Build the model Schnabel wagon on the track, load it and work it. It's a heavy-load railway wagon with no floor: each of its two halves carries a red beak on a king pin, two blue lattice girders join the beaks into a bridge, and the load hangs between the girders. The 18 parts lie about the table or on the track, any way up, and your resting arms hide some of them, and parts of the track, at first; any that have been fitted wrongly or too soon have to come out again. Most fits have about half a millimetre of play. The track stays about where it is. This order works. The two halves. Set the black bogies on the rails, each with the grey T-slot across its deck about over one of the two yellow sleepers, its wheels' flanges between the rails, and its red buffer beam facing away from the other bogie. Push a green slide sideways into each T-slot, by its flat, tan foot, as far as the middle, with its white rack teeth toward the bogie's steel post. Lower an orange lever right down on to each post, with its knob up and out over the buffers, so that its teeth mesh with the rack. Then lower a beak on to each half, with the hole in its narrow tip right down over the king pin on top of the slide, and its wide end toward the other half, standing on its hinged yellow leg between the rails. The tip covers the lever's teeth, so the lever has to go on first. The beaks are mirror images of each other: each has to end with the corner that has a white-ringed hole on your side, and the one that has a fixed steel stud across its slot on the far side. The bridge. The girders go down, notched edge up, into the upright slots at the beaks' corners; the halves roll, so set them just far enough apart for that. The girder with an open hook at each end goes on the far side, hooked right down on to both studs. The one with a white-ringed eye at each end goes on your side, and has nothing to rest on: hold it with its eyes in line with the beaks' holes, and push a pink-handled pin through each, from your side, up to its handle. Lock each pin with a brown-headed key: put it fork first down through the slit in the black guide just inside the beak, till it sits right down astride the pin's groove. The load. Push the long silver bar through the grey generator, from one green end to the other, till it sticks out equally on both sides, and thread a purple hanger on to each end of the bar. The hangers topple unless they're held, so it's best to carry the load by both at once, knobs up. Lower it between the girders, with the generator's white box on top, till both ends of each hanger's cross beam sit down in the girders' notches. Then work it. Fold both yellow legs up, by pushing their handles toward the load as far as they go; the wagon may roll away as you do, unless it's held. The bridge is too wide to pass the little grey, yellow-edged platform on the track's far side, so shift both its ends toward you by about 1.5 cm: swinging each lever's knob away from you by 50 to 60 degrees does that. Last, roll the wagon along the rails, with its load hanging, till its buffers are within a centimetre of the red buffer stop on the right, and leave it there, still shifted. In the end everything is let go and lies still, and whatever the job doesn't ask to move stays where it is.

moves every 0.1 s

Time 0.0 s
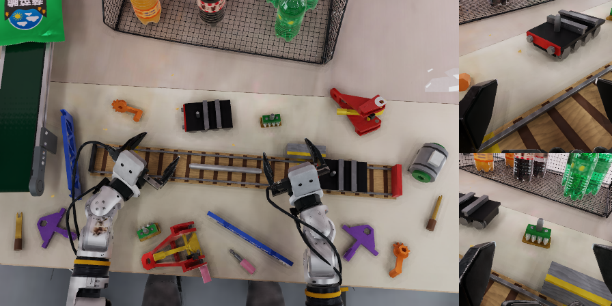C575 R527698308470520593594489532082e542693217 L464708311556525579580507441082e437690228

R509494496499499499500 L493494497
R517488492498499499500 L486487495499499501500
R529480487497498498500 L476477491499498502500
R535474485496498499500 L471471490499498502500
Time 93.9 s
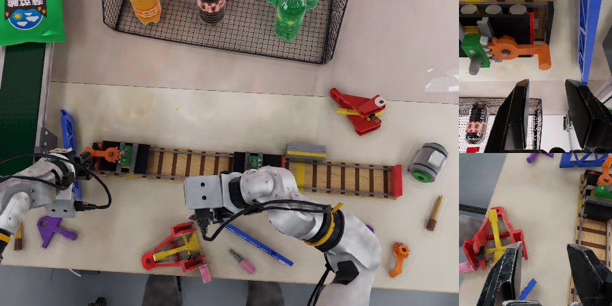C575 R481682272429570490486499599037e548665256 L428692301503586551400499507028e414638239

R496525442501487484500
R503526451503489485500
R507526463504491487500
R507524469504492488500
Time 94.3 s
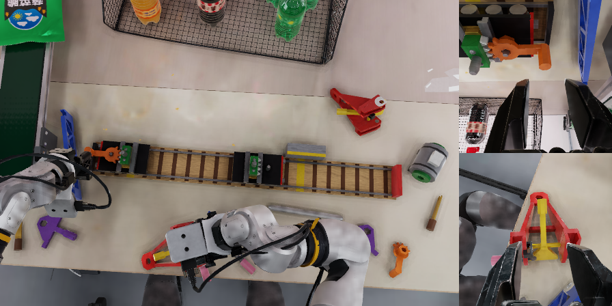C575 R480689256443581484472500596037e545666258 L428692301503586551400499507028e414638239

R507519479503494491500
R506515485502495493500
R504509493501498496500
R501505497
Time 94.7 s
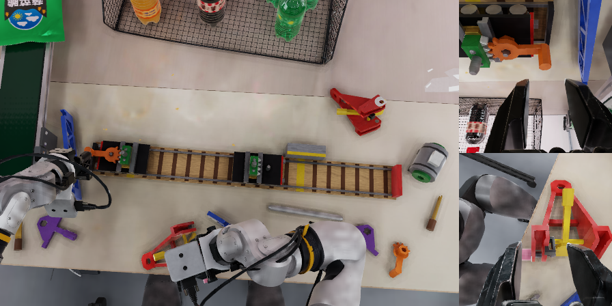C575 R482694251451585483467500594037e543667258 L428692301503586551400499507028e414638239

R500502499
Re502497501
Re502497501
R499502498
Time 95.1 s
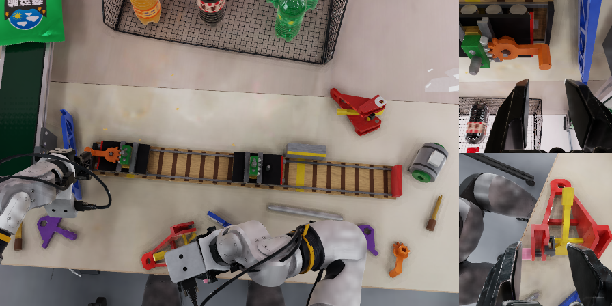C575 R482694251451585483467499594037e544666258 L428692301503586551400499507028e414638239

R499502500
hold
hold
hold
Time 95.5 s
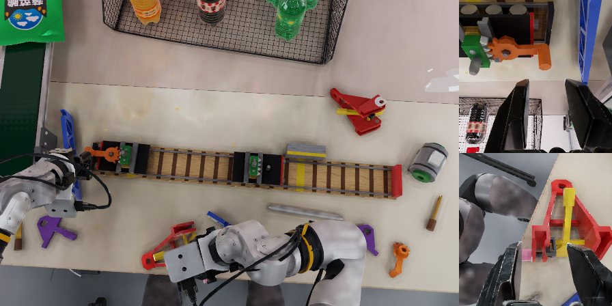C575 R482694251451585483467500594037e543666258 L428692301503586551400499507028e414638239

hold
hold
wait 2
R496512497
R492522495
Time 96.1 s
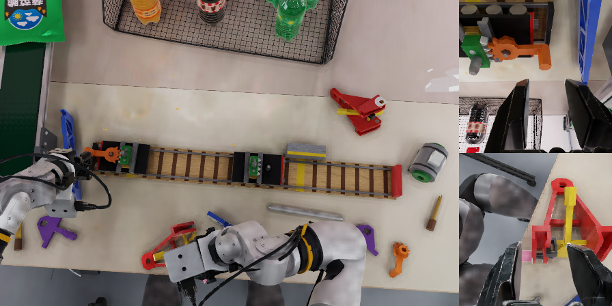C575 R482696250451585482467501595037e543667258 L428692301503586550400499507028e414638239

R491521496
R493513500
R494509500
R494508499
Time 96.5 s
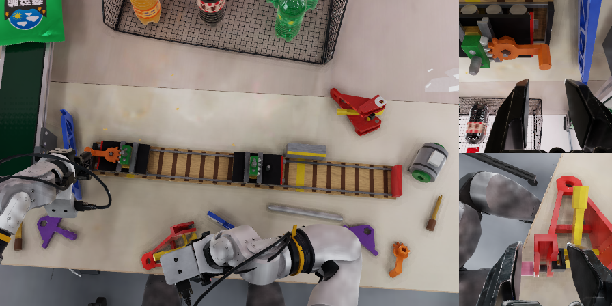C575 R479702249451586482467501595037e542670257 L428692301503586550400499507028e414638239

R494507499e499500501
R496504500e500498501
R498502498
R499500499500499501464
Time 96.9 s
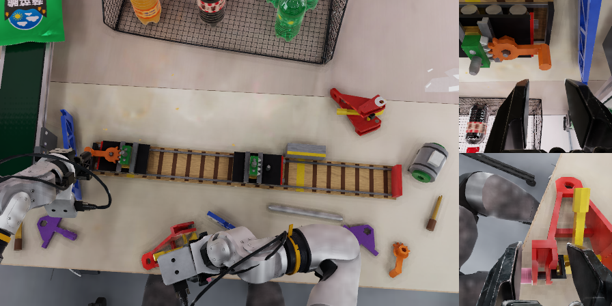C575 R478704250451586483468500595037e542670257 L428692301503586550400499507028e414638239

R499499500501499501464
R499498500501499501478
R499499500501499500481
R499499499501499501481
